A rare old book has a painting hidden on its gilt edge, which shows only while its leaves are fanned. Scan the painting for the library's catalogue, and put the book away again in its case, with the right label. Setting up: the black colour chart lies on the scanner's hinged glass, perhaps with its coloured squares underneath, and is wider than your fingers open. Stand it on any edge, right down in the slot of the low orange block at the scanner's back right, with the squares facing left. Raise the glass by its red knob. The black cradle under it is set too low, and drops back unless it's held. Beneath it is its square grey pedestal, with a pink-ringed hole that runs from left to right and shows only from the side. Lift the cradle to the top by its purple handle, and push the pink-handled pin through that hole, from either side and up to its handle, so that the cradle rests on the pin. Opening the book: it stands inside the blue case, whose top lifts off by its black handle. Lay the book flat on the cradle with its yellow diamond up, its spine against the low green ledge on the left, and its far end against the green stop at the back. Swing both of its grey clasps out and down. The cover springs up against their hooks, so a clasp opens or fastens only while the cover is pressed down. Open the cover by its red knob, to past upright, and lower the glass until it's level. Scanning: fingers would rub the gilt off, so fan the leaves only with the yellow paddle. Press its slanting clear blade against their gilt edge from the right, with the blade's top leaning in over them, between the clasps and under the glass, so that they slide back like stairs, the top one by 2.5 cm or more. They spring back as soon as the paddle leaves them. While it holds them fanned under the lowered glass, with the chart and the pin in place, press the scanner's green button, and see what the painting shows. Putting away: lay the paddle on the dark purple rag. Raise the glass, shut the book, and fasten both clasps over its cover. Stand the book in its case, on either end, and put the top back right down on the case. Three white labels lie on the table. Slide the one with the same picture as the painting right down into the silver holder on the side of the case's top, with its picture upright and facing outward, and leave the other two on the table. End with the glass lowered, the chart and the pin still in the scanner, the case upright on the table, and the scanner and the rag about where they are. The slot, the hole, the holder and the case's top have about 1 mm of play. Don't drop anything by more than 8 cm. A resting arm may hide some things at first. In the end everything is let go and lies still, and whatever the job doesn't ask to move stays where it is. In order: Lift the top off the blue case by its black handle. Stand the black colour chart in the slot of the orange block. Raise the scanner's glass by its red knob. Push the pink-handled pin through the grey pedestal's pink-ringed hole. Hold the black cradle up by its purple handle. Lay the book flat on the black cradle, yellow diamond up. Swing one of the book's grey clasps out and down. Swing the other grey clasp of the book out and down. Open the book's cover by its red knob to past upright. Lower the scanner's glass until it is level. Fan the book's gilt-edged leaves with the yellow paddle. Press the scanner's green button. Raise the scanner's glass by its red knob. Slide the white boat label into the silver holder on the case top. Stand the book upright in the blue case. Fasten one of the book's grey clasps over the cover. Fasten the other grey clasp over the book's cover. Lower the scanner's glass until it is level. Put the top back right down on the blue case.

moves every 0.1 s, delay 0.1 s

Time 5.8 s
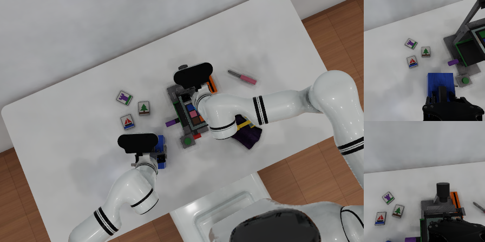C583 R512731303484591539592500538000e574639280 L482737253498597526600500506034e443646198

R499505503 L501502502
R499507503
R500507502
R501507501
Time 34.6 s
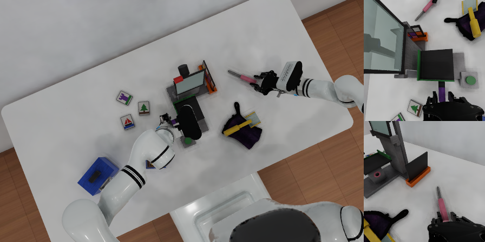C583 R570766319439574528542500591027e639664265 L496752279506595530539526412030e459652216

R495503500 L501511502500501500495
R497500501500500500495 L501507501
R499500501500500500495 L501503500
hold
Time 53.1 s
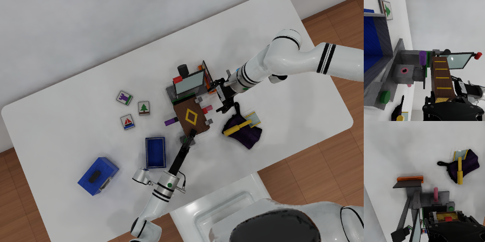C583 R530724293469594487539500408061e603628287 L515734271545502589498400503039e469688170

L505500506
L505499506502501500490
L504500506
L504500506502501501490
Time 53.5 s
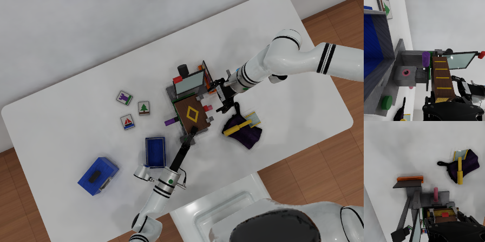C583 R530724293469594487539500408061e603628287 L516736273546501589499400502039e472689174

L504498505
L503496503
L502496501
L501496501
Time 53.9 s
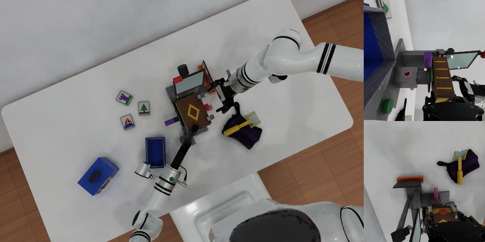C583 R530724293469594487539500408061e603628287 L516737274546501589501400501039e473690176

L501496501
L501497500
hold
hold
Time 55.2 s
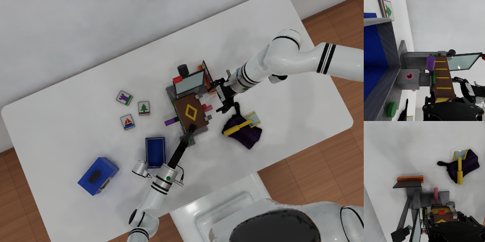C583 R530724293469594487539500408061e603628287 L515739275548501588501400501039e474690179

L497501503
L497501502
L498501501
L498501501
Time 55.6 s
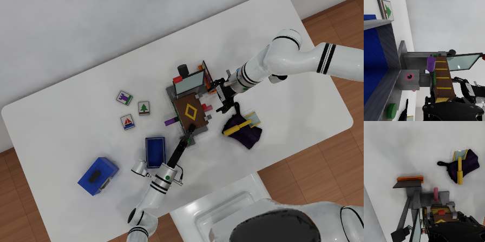C583 R530724293469594487539500408061e603628287 L514739275548501588501400501039e475690180

L498501501
L498501501
L498501501
L498501501
L498501501
L498501501
L498501501
L498501501
hold
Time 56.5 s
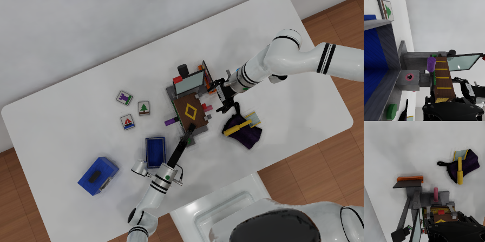C583 R530724293469594487539500408061e602628287 L514739275548501588500400501039e475690180

hold
R486503494
R473507489
R467507485
R470511486500500500500
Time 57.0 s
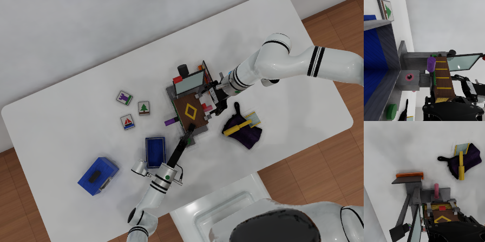C583 R522726290468594487539500408061e596629286 L514739275548501588500400501039e475690180

R471514487
R482516490
R494517495
R507511501
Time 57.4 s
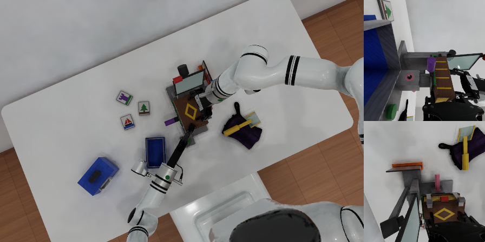C583 R515731287468594487538501408061e589632286 L514739275548501588500400501039e475690180

R512504504
R518501507
R521501509
R523503510
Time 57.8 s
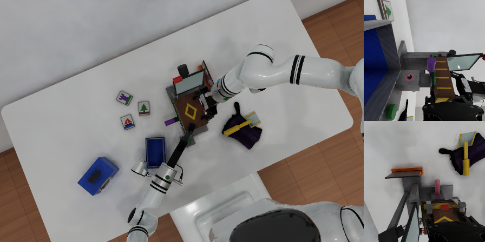C583 R521733289469594487539500408061e594634286 L514739275548501588500400501039e475690180

R522506510
R520510508
R519513507
R515518505
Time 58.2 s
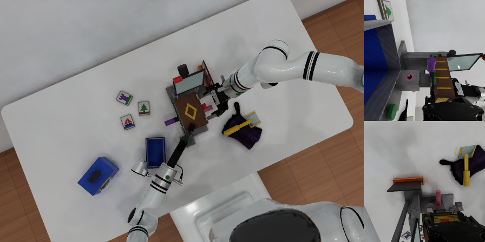C583 R528736292468594487539500408061e599635287 L514739275548501588500400501039e475690180

R511522504
R505502501498501504493
R501480498496500509493
R498482500495501512483
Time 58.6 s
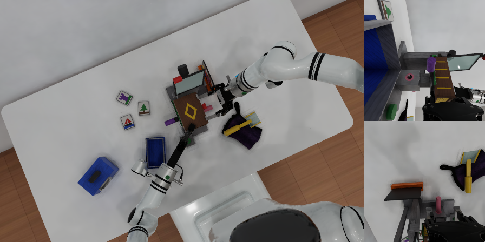C583 R530737293462591485539501408056e605639287 L514739275548501588500400501039e475690180

R498496500494501512487
R499502498495502509492
R497503496495502509486
R493501495494500511487
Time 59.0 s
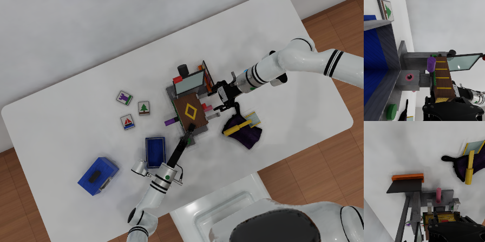C583 R529735293450584480539501408041e613643285 L514739275548501588500400501039e475690180

R495503495494501510492
R498504496496501505500
R500503497
hold
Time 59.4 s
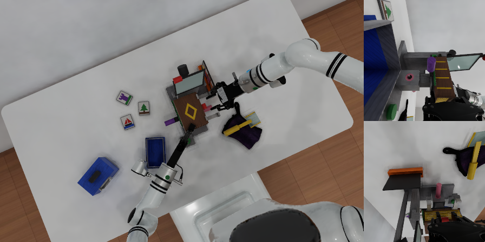C583 R528735292441577476538500408031e616650283 L514739275548501588500400501039e475690180

hold
hold
hold
hold
hold
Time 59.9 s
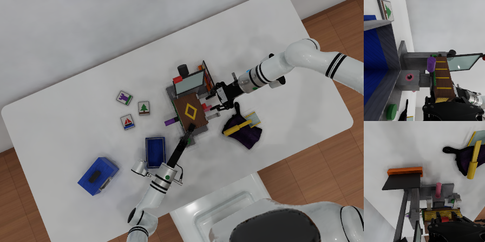C583 R527735292441577476538500408031e615650283 L514739275548501588500400501039e475690180

hold
R499501499500500500492 L499501500500500500517
R498502498500500500492 L499501500500500500517
R497504498500500500487 L500501500500500500512
R496504498500500500491 L505500499
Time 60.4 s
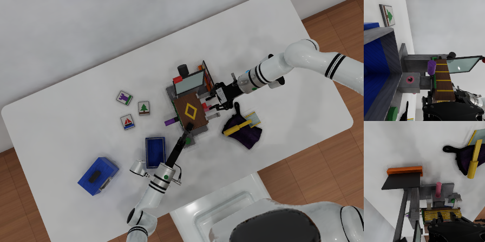C583 R527736291441577476538500408023e615650283 L512739276547501588501400501054e475690180

R496504499500500500488 L499499488
R497504499500500500492 L491498478
R497504499500500500488 L491514474495499505489
R497504499500500500492 L498527475490498510489
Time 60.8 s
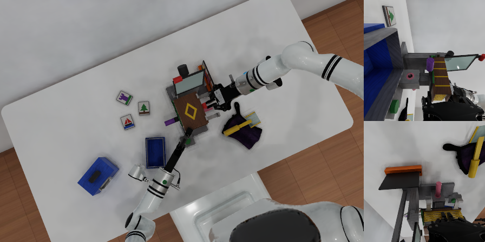C583 R526737291440576475538500408005e614651283 L512739271547502588501400502053e473689176

R498503500 L500521483492499506493
R496489499502500497500 L499525487488499508482
R493475498503500494500 L499526491484498511483
R488466499506498493500 L495525491480498510473
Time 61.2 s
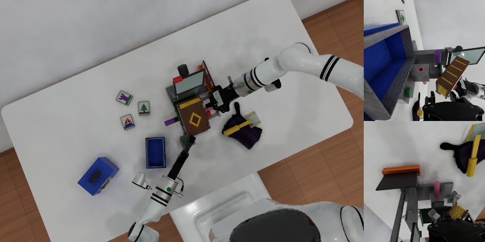C583 R524736289443578475537498407000e612649284 L515746265546518587512402514035e467686166

R487467502507499492500 L490520493479497509482
R480467502507499493500 L488516496479497510476
R476470502507499493500 L488514497479497509484
R473476496506498492500 L491511501481496507495
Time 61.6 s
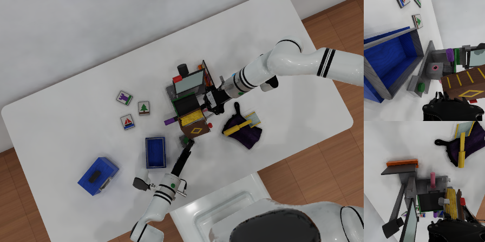C583 R519724287453586480537498407000e604634287 L513751264539547579524412541002e462682160

R473480491505498492500 L498509503482495506500
R469486488505498492500e452478491 L502515504485495505500
R469492487505498491500e448484486 L505520505488495504500
R471495487504498493500 L504513504493497502500
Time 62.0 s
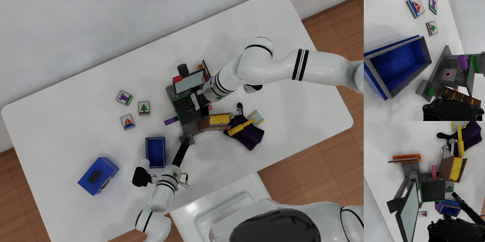C583 R507717284466593486537499407000e587625284 L510758265527570566527428564000e467685161

R477499489503498495500 L505502503
R498491501503499500514
R514480510502498506507
R518479516502499507505
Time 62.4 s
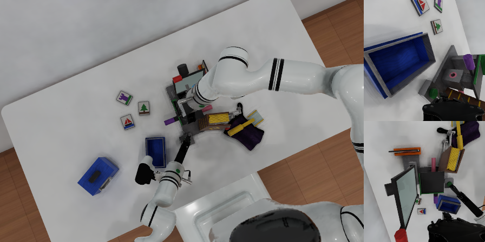C583 R503714281468594487540501408005e580623282 L511759266527571565527430566000e470687163

R518480520502500511509
R517477521503498516511
R515487519502500509507
R514488518501500509515
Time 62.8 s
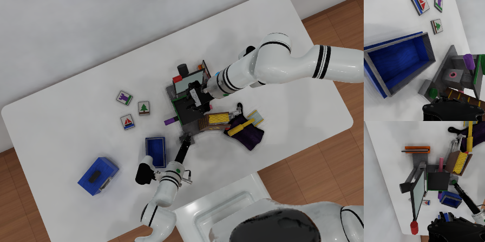C583 R509706288453588489542511410016e598620286 L511759266527571565527430566000e470688163

R512480518502497515514
R514490518501500509509
R510495516500501509500
R502489515502498516500
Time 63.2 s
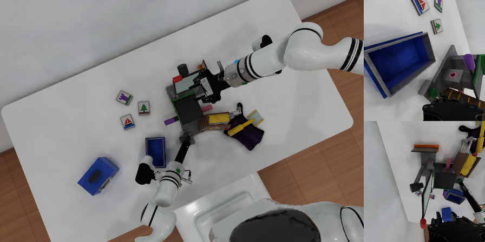C583 R513700293440579488543520412029e611624286 L511759266527571565527430566000e470688163

R505492519502499517500 Le504502498
R504496516500499516500 Le505502498
R502501510499501509500 L501502498
R501503506498501508500
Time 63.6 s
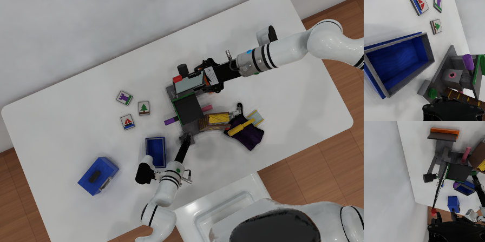C583 R513696299424564488541533415029e621634284 L511759266527571565527429565000e471688163

R497496507501498512500
R499500508500499510500
R498504503499500507500
R494502502499500506500
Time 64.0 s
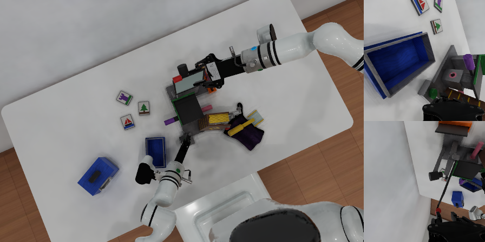C583 R511695303415552487537540416029e624644282 L511759266527571565527429566000e471688163

R493503502499499505500
R493502502500499506500
R495502500500500504500
R499502499
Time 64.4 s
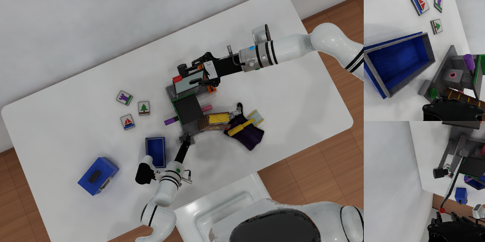C583 R509695303412545486535543417029e623649282 L511759266527571565527429566000e471688163

hold
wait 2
R514495499499500496505 L498491496499504501514
R528491498499500493505 L495481492498508501508
R535489500500500492500 L492477493498510501505
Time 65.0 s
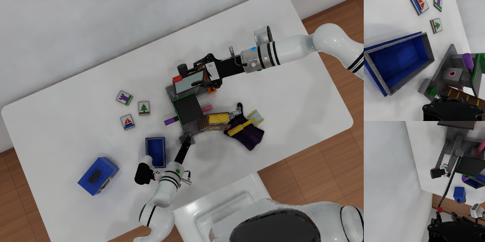C583 R512694302413548486536540416032e625647281 L511756265529572563529430566005e468686164

R537493497500500489508 L492479495498512502508
R538496494500500486508 L494479497499514503510
R533496494501500487505 L495481499500513502506
R531499494502500487508 L497479500502513502512
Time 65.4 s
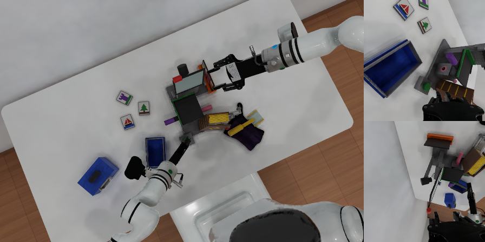C583 R526692300422561485541532415041e632635280 L510748262539574555541432561015e453675170

R534504491501501485507 L498477499503515502511
R525503493501500489505 L498482500503511501507
R522507492502501488508e501472495 L497483501505510502512
R526515488502503484508e498469495 L502481497508514502511
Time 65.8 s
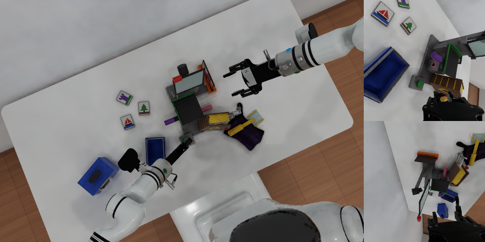C583 R538694297434574486545524414049e635624278 L510741261548572550553431549028e445664175

R523518487503503483508 L505478497511514501517
R517522488503504483500 L504480496511512501511
R507512492502501491500 L503489496506506500506
R499513492502502493500 L503492497506505500510
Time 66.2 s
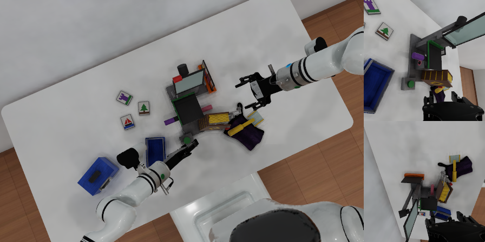C583 R547703291453588491545515412058e631615278 L513733260556566550562427527046e442659174

R501527490500507489500 L506489496511508501510
R498522487500502491500 L505491496508506499506
R491521490500503494500 L505494494507505499500
R489528490499507492500 L506493495509506500500
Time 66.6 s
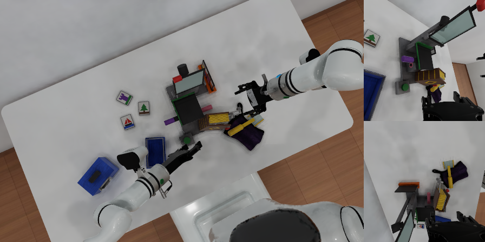C583 R548713288465593495535508407058e623615281 L514729259561559553566425508055e443662168

R488529487498505492500 L507494494508506499500
R482527489498505494500 L507494494508505499500
R482530491497507495500 L506495494509505499500
R480530490496507495500 L507494494510505499500
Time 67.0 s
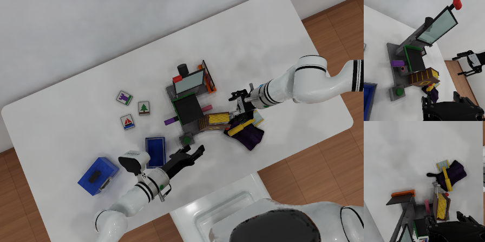C583 R544724285473596495526502403058e612618285 L516726257565553555567426493055e447666163

R482531491496506495500 L507494493511505498500
R483529492497504497500e479533504 L507494492512506498500
R489522494498503498500e489530502 L506496494508504498500
R498513495 L507496494510504498500
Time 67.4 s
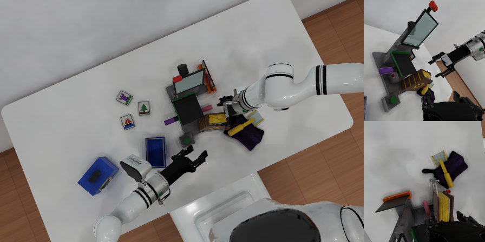C583 R536735282478597493518497402058e602627287 L518724254570543557565429474055e453673156

R501504498 L507494493515506498500
L508494491516506496500
L507493492516506496500
Re504508500 L507494492516505495500
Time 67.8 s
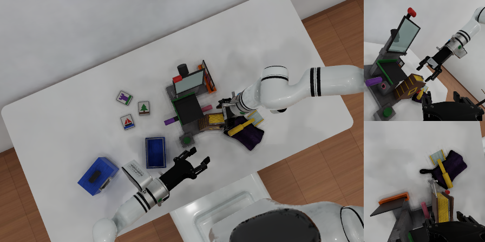C583 R536737281479597492517496402058e601631287 L520721251576529559561437452055e461679153

Re504509500 L506494492516505495500
R502502499 L505496495508503496500
L503496497508503496500
R498499501 L502496496513504496500
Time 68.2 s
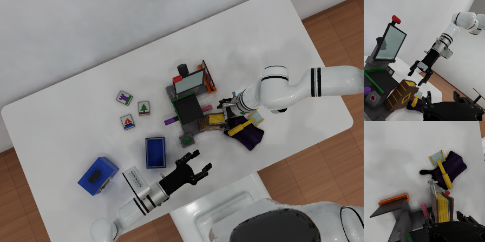C583 R537737281479597492517496402058e602633287 L522720249580514558555445437055e468684155

L503497495510503496500
L504495495510503495500
L502495495513503495500
L502496496510503495500
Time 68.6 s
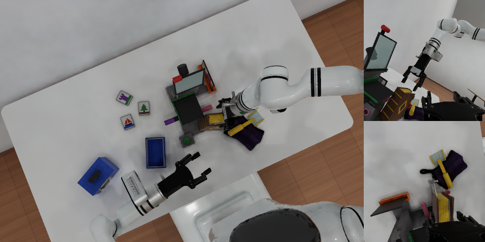C583 R536737282479597492517496402058e602633287 L522719246583500556550455426055e470687161

L503496499504502497500
L502498501
hold
hold
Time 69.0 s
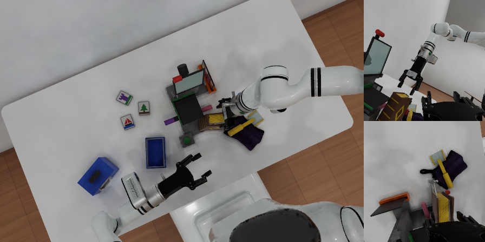C583 R536737282479597492517496402058e601634287 L522718245584494554547458423055e471688165

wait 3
R499508497
R498517495502501500500
R497520494
R495517494
R496516497
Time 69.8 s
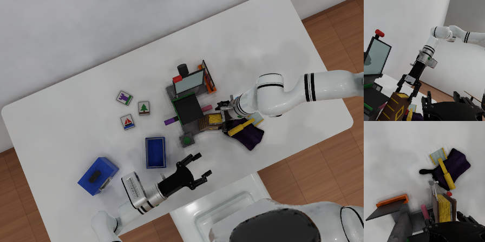C583 R535743281479598495516498401058e600636287 L522718245584494554547458423055e471688166

R497516498e498519498
R498509498500500500469e500514498
R501504497499500499469
R501501499500499499479
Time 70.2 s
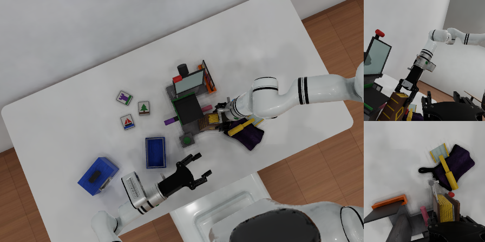C583 R534748280479598495515498401043e599641286 L522718246584494554547458423055e471688166

R500500499500499500488
R500500499500500500488
R500500499500500500488
R504495500
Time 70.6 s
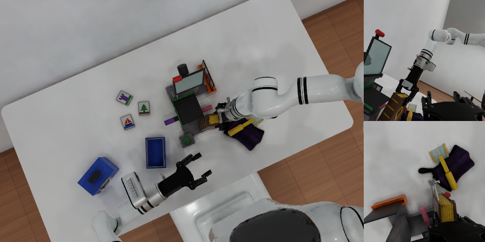C583 R534748280479598494515498401039e599641286 L522718246584494554547458423055e471688166

R507489500
R510482501
R510479501
R511476501
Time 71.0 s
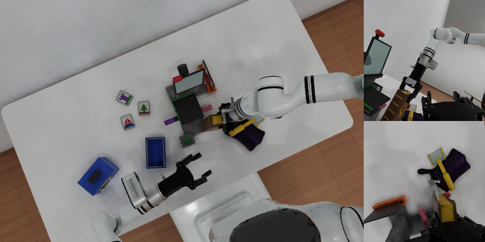C583 R538742279479598494516497401039e603637287 L522718246584494554547458423055e471688166

R511474500
R508464494496498502490
R505455488492495504490
R503457487489495506490
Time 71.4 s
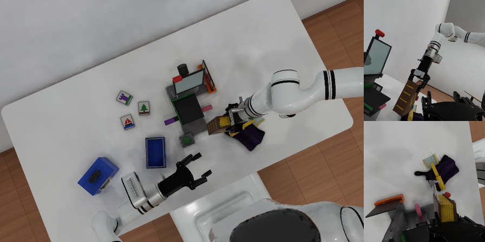C583 R541731276478597488520493402039e608631287 L522718246584494554547458423055e471688166

R504464486487494506490
R502471489485494506490
R501474490485494505490
R500478490485494505490
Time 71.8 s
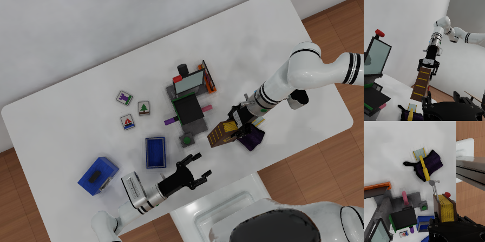C583 R541716270472590467532477408039e614629286 L522718246584494554547458423055e471688166

R499478489485493506490
R499479489484493506490
R498478487484493506490
R497487491490497503490
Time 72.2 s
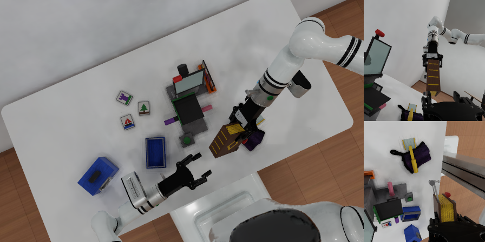C583 R542707265470578445545461420039e613634286 L522718246584494554547458423055e471688166

R497495496497499501490
R498498499
R499498499
R499498500
